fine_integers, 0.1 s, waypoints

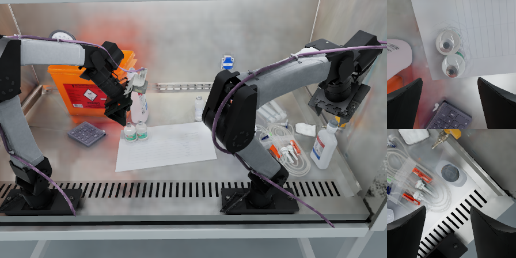R 129 -502 219, 46 -46 -76, -71 -71 0, 58. L 281 104 112, 5 -52 -85, -100 1 -6, 73. Camera -472 -128 681, 76 0 -64, 0 -100 -1
12934,-50220,21930,25166,-10411,9337,5801,28057,10376,11222,19046,-19667,5980,7307

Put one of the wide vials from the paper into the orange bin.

12935,-50231,21893,25271,-10446,9197,5818,28023,10420,6645,19113,-19693,6036,7340
